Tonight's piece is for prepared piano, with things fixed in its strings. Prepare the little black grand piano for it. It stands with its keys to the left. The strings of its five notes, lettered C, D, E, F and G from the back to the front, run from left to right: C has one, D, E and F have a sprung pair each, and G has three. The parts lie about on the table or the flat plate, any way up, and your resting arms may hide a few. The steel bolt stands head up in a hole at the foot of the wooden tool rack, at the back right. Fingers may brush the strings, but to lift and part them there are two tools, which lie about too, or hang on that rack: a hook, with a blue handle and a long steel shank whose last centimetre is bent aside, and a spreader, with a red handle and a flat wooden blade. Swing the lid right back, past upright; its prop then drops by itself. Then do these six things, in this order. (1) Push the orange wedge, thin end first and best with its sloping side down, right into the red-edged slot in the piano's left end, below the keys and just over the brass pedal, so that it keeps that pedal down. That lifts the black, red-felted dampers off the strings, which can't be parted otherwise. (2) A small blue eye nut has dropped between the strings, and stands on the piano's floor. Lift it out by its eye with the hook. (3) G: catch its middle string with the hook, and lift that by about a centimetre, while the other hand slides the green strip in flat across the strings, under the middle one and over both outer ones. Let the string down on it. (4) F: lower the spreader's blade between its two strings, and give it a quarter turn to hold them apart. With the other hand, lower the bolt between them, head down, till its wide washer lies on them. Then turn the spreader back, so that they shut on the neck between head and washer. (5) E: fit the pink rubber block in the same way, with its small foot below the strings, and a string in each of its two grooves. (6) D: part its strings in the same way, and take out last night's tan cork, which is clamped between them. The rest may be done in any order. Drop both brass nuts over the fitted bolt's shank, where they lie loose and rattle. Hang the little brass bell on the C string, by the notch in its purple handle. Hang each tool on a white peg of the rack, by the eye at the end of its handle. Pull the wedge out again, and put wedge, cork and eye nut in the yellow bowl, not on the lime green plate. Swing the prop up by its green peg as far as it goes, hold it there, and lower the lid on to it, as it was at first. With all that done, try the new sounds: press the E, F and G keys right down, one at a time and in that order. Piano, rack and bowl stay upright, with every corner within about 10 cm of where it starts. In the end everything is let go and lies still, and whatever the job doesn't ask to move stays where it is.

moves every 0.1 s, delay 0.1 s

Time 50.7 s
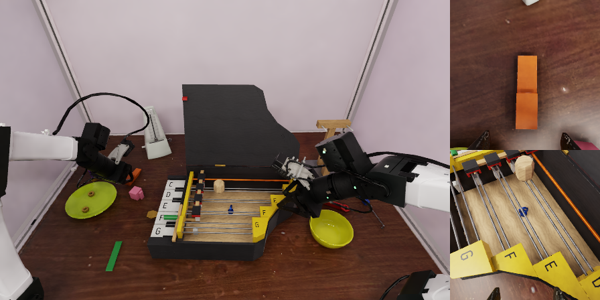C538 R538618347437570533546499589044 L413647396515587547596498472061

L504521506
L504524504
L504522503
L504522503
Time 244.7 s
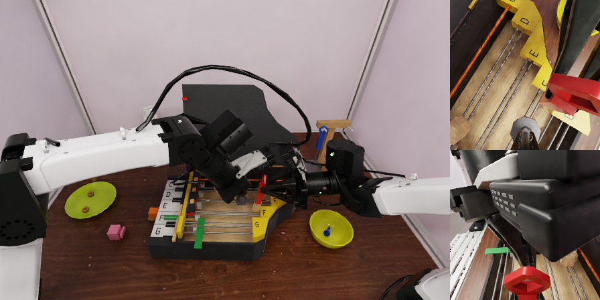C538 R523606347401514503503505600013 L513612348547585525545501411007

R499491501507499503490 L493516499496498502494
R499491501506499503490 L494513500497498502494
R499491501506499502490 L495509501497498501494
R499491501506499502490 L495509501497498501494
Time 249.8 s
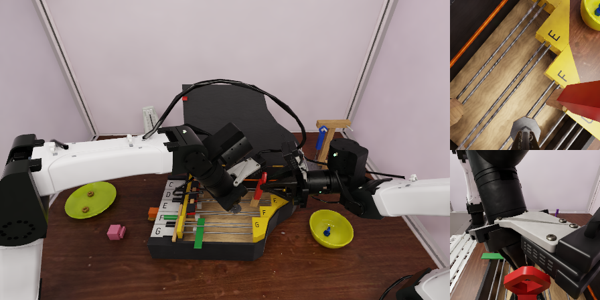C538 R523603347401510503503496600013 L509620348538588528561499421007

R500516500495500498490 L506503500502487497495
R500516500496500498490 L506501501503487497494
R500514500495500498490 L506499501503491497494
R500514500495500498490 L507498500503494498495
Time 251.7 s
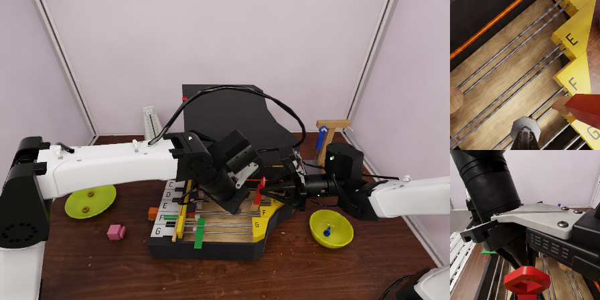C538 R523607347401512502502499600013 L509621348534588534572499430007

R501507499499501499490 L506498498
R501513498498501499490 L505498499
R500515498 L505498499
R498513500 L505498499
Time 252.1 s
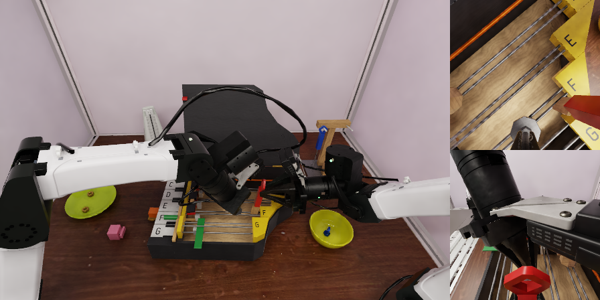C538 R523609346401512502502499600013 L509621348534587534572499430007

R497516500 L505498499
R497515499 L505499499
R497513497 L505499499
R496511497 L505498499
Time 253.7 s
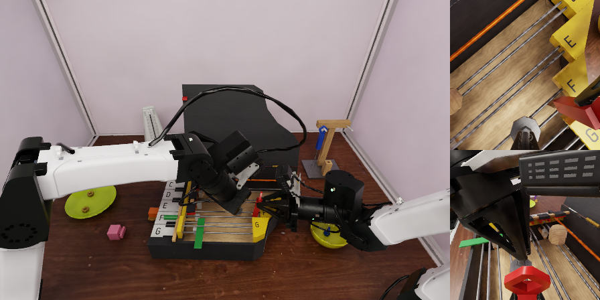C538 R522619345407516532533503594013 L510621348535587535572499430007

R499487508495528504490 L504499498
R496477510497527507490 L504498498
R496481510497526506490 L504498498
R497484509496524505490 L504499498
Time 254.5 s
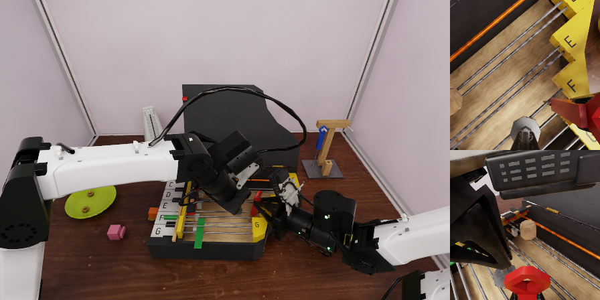C538 R521619346429520568570507571013 L510621348535587535572499430007

R499485505499519506490 L504499498
R499485505499519506490 L504498498
R499485505499519506490 L504498498
R498485505498519506490 L503498499
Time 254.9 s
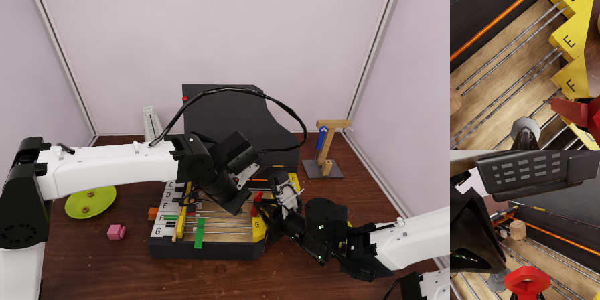C538 R521618346439521577579507561013 L510621348535587535571499430007

R498485505498520506490 L503498499
R499485504498520507490 L503498499
R499485504499520507490 L503499499
R500485503499521507490 L503498499
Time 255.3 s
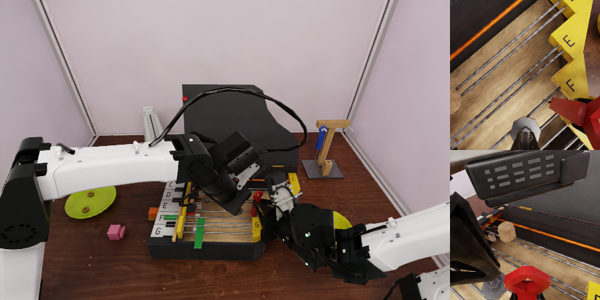C538 R521618346453522585588507547013 L510621348535587535571500430007

R500485503499522507490 L503498500
R500486502499523507490 L503498500
R501486502499523507490 L503498501
R501486502499521507490 L503498501
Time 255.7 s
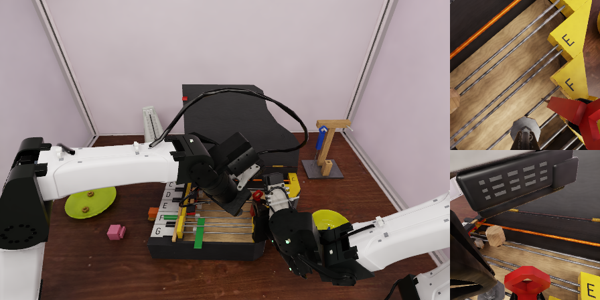C538 R521618347469524592595508529013 L510622348535587535571500430007

R502487501499518507490 L503498501
R504490501500512506490 L503498500
R506493501501508505490 L503497501
R505492502501505504490 L503497500
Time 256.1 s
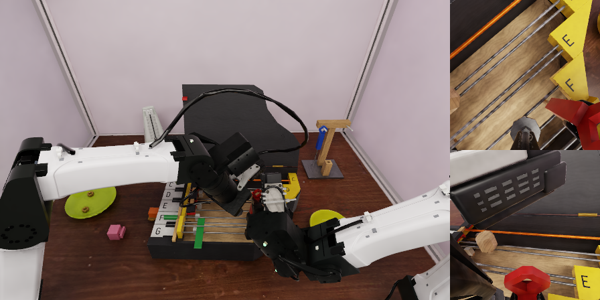C538 R521617347479525595598511518013 L510622348535587535571500430007

R504492501502504503490 L502498500
R504492501502504502490 L502498500
R504492501502504502490 L502498500
R504492501502504502490 L502498500
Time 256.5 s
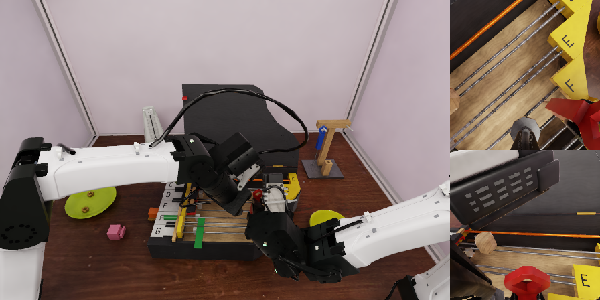C538 R521617347480525595598512518013 L510622348535587535571500430007

R503492501502504501490 L502498500
R503492501502504501490 L502498500
R503492501502503501490 L501498500
R503492501502503501490
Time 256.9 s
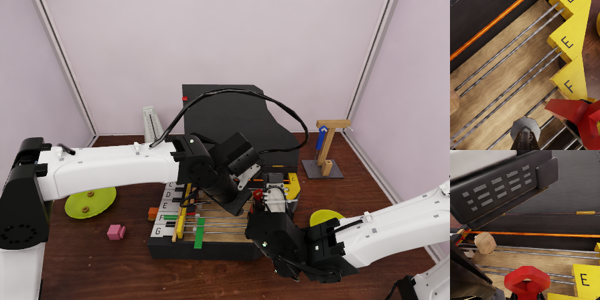C538 R521617347480525595598513517013 L510621348535587536571500430007

R503492501502503501490
R503492501502503501490
R503492501502503501490
R503492501502503501490
R503492501502503501490
R503492501502503501490
R503492501502503501490 L501499500
R502493501502503501490 L501499499
R502493501 L501499499
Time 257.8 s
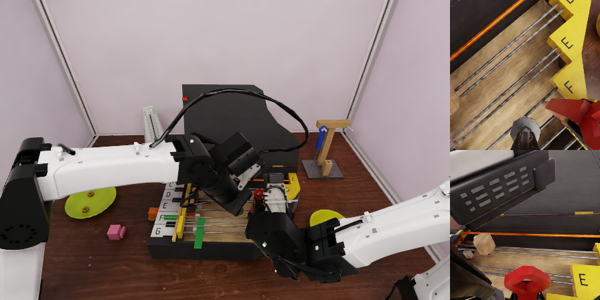C538 R521617347481524595598513516013 L510621348535587536572500430007

R501494501
R501494501
R501494501
R500494501
R501494501
R501495501
R500494501
R500494501
R500494501
R500495501
R500494501
R500495501
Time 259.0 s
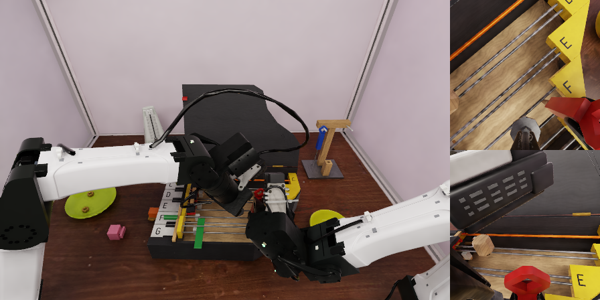C538 R522617347482524595598512516013 L511621348535586536572500430007

R500495501
R500495501
R500495501
R500495501
R500495501 L500503499
R500496501 L499506498499500500495
R500496500 L499509498
R499496500 L498511498
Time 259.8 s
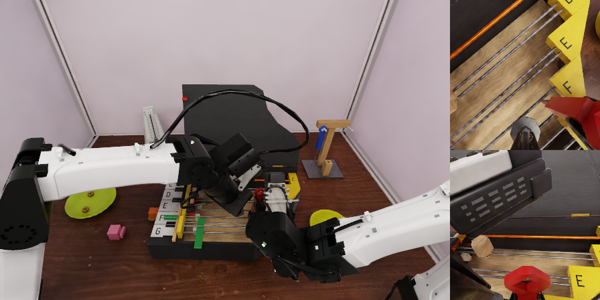C538 R522616347482523596598512515013 L510623348535587536572500430007

R499497500 L499511499
R499497500 L500511499
R499497500 L499511499
R499497500 L497513497
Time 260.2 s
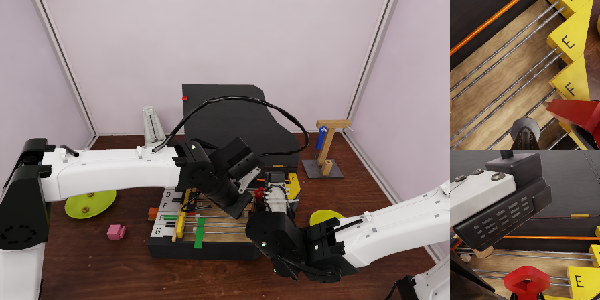C538 R522616347483523596598512515013 L511624348537585537572499430007

R499497500 L495514497498500503495
R499497500 L495511497498500503495
R499497500 L495507496497500504495
R499497500 L494508496497500504495
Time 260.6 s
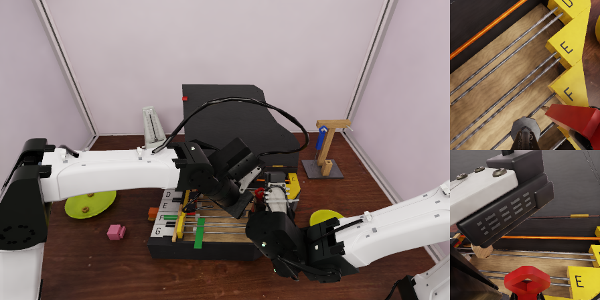C538 R522616347483523596598513515013 L512624349538584538572498431007

R499497500 L494507496497500504495
R499498500 L494507496497500504495
R499498500 L494507496497501504495
R499498500 L494507496497501504495
R499498500 L495507496497501504495
R499498500 L494508496497501504495
R499498500 L494507496497501504495
R499498500 L494507496497501504495
R499498500 L494508496497501504495
R499498500 L494507496497501504495
R499498500 L494508496497501504495
L494507496497501504495
L494508496497501504495
L494507496497501504495
L494507496497501504495
L494507496497501504495
L494508496497501504495
L494507496497501504495
L495508496497501504495
L495507496497501504495
L495507496497501504495
L495507496497501504495
L495507496497501504495
L495507496497501504495
L495507496497501504495
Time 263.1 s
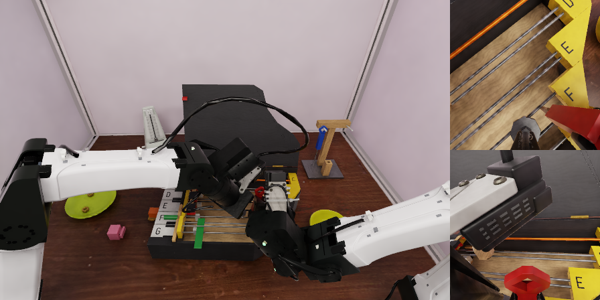C538 R522615347483523596598514515013 L512624349537585538572499431007

L495507496498501503495
L496507496498501503495
L496507497498501502495
L496507497498501502495
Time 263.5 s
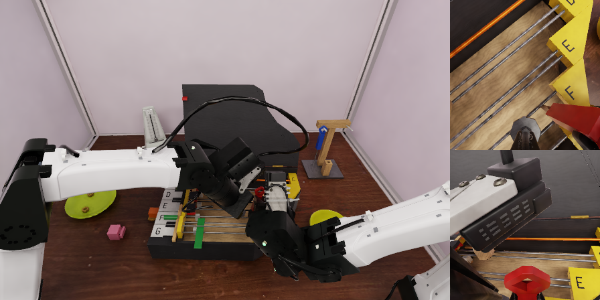C538 R522615347482523596598514515013 L512624348537585537572499431007

L496507497498501502495
L496507497498501502495
L496507497498501502495
L496507497
L496507497
L496507497
L496506497
L496506497
L496506498
R502503502500496499490 L496506498
R505504504501492498490 L496506498
R506504504502484498490 L496506497
R506505502502478497490 L496506497
R504505502504473496490 L496506498
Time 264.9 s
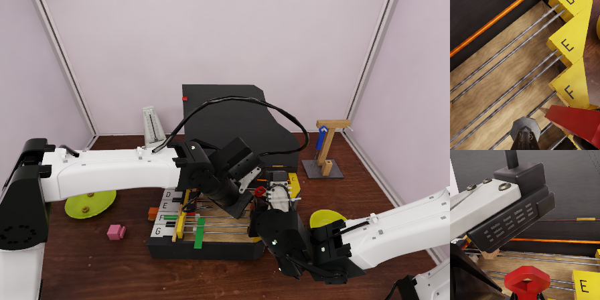C538 R522615347472521594595516525013 L512624348537585537572499431007

R501505501505471495490 L496506498
R499505500506470495490 L496506498
R498505498506470494490 L496506498
R498505497506470495490 L496506498
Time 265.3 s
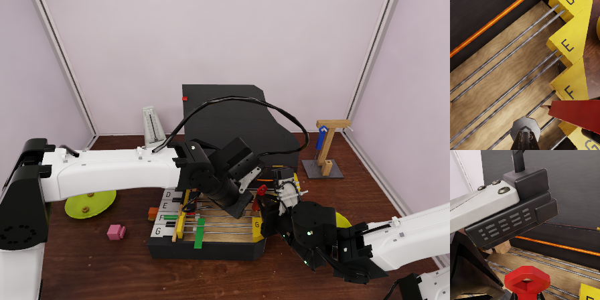C538 R523614348449518584586514549013 L512624348537585537572499431007

R498504496506471496490 L496506498
R498504495506472497490 L496506498
R498504494506473497490 L496506497
R497505494505474497490 L496506497499500503495
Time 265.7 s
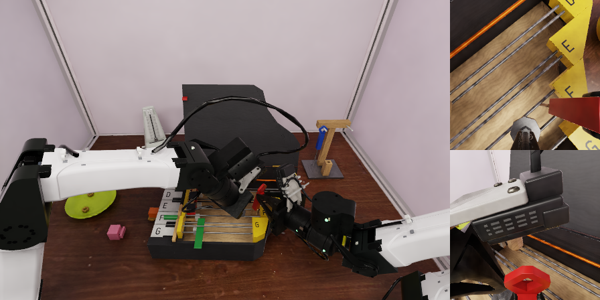C538 R523614348431516571573510568013 L512624349537585537572499431007

R496506494504475497490 L496506497499500503495
R494497496506477499490 L496506497499500503495
R493489497507478501490 L497506497
R494490498507479501490 L497505498
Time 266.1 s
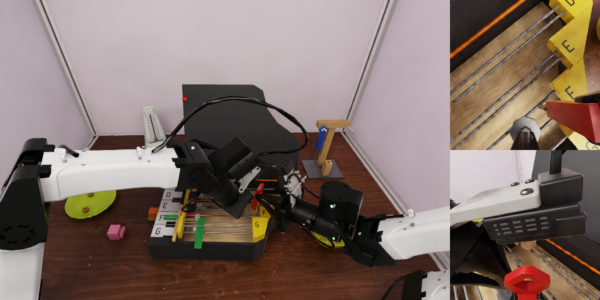C538 R522614348419515556558508581013 L512624349537585537572499431007

R496491499507480501490 L497505498
R497494499507480500490 L498505498
R498497498506480500490 L498505498
R499500498505480499490 L498505498
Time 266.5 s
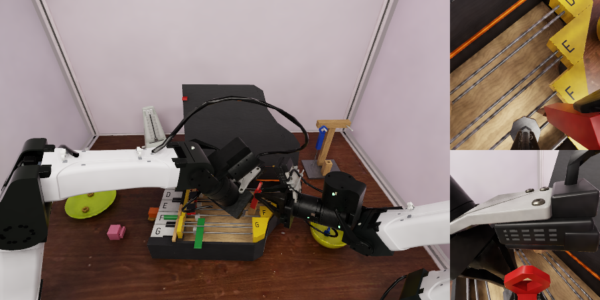C538 R521613348410514542543506590013 L512624349537585537572499431007

R500502498505479499490 L498505498
R500502497505479499490 L498505498
R501502497505478499490 L498505498
R501502496505477499490 L498505498
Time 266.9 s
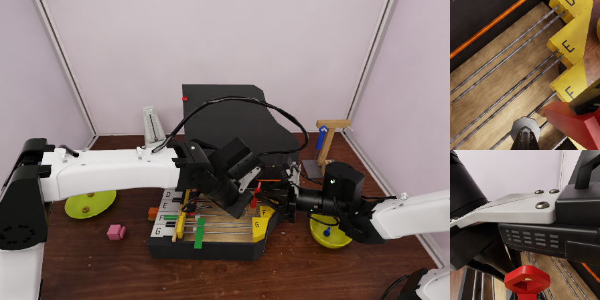C538 R521613349404513525526504596013 L512624349537585537572499431007

R502502497505477499490 L498505498
R503503497505480499490 L498505498
R504504496504483499490 L498505498
R505507495502489499490 L498504498
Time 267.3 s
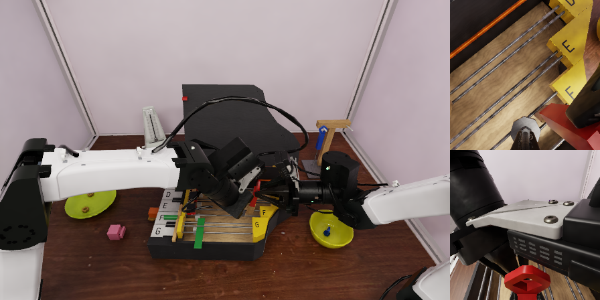C538 R521611348401511506506500600013 L512624349537585538572499431007

R505509494501494499490 L498504498
R505510496499497499490 L498504498
R505511497 L498504498
R505511498 L498504498
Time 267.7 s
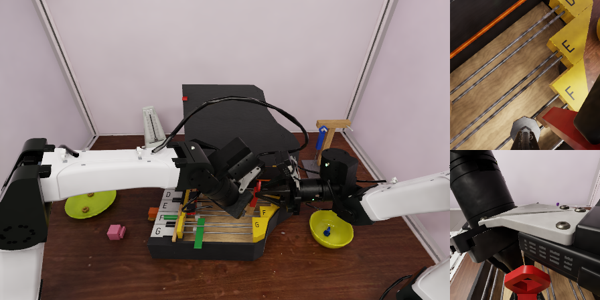C538 R521611348401511504504498600013 L512624349537585538572499431007

R505512498 L498504498
R505512498498499498490 L498504498
R505512498498499498490 L498504498
R505512498498499498490 L498504498
R505512498498499498490 L498504498
R505512498498498498490 L498504498
R505512498498499498490 L498504498
R505512499497499498490 L498504498
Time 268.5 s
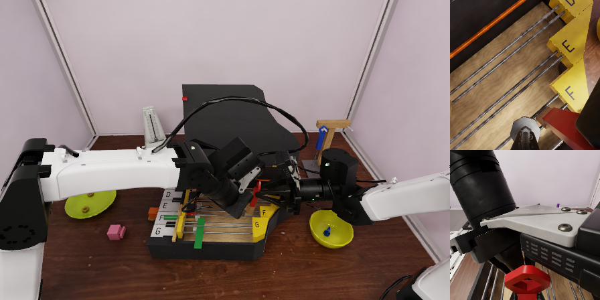C538 R521611347401510503503497600013 L512624349537585538572499431007

R505512499497500498490 L498504498
R505512499497500498490 L498504498
R505512499497500498490 L498504498499500502522
R505512499497499498490 L498504498499500502522
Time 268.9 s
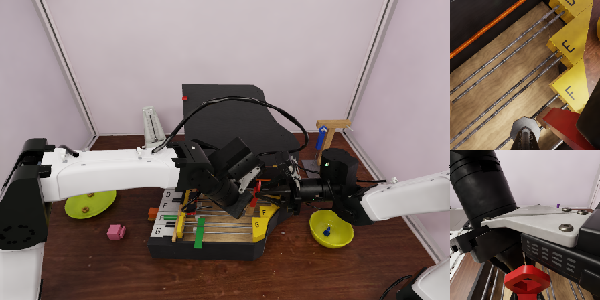C538 R521611347401510503503497600013 L511624348537585537572499431008

R505512499497499498490 L498504498499500502519
R504509500497500498490 L508491503502501496500
R503509499497500498490 L511485505503501493500
R503509499497500498490 L511485505504501493500
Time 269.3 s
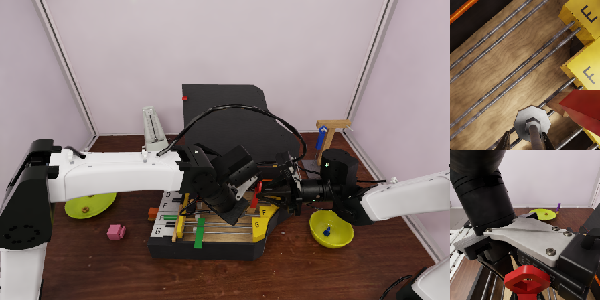C538 R521611347401511502502497600013 L508629346530589533573501431027

R503509499497500498490 L512484506504501493500
R503509499497500498490 L512484506504501493500
R503509499497500498490 L510478505504500493500
R503509499497500498490 L508472503504500493500
R505505500496501498490 L505460500504500493500
R507501501496501499490 L502447497505500492500
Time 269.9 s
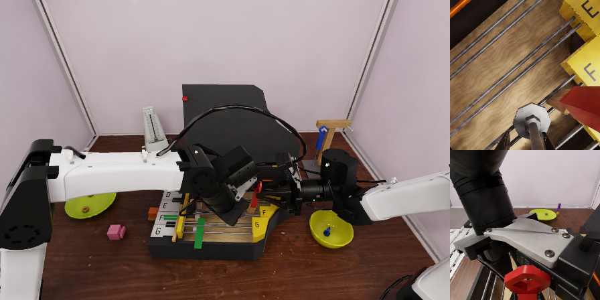C538 R521612347401511502502497600013 L507630345528591532572502431027

R508491500497501499490 L495437499504496490500
R509481498 L487430500503493487500
R509470497 L478433504501486483505
R508464497 L474440508500480480505
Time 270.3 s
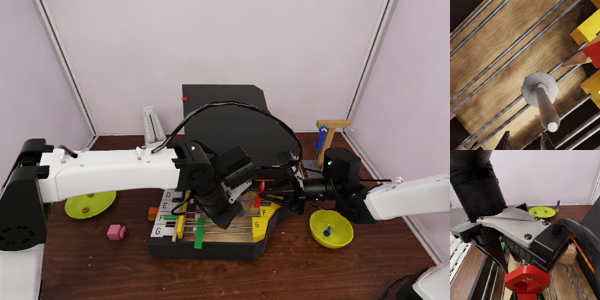C538 R524609347401512504504499600013 L500625341522594528574503432028

R504473498 L482451511502482480500
R503483496497499499490 L480464515500479481500
R502491495496498498490 L479470517500477481500
R501493495496498499490 L487470517501481482500
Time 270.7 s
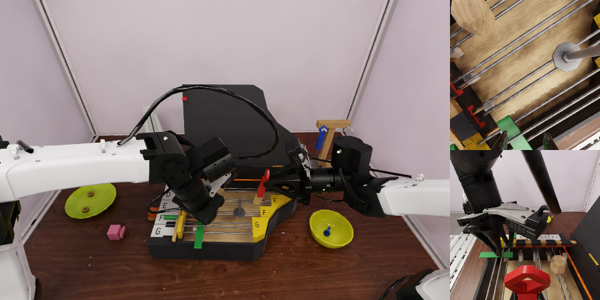C538 R525603348401512505505498600013 L488624338519595525584498445031

R501490496 L486465518502479480508
R500490496 L486462519502478478508
R500492496 L476468517500474479508
R500491496 L473469519500472479500
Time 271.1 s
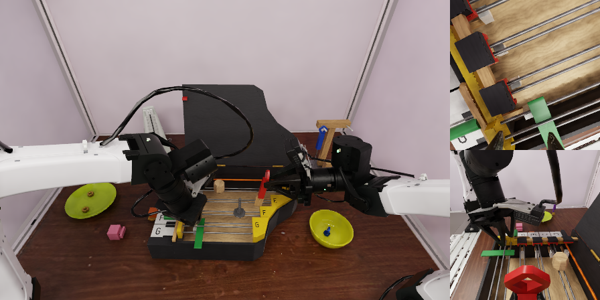C538 R525603348401513505505500600013 L475624338516596522593492465040

R500491496 L474470520500472479506
R500491496 L475473518500472480505
R500491496 L475475517499472480507
R500491496 L476477517499472481500
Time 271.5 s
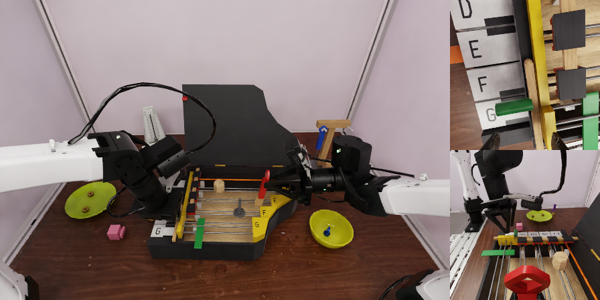C538 R525603348401513505505500600013 L464625338516597519598486488046

R500491496 L477477517500473482506
R500491497 L477478517500473482500
R500493497 L478479518500473483506
R500497498 L478480518500473484500
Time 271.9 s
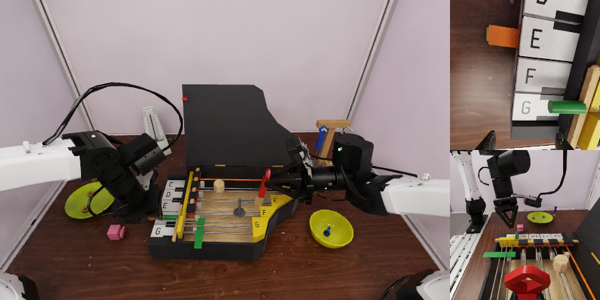C538 R525600347401512504504498600013 L451626338517598513596481518054

L479481519500473484506
L480483518501474485500
L480483518501474485506
L482483519501474486500
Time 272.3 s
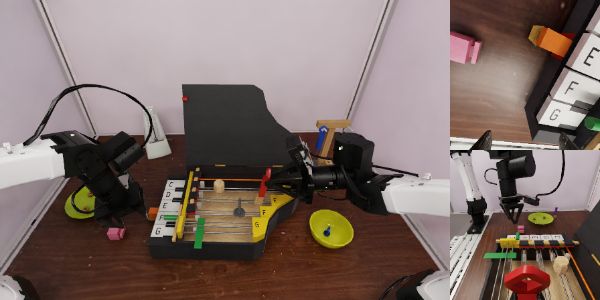C538 R525600347401512504504499600013 L442628338518598508589480541059

L483484520501474487506
L483485520501474487500
L484486520501474488506
L484486520502474488500
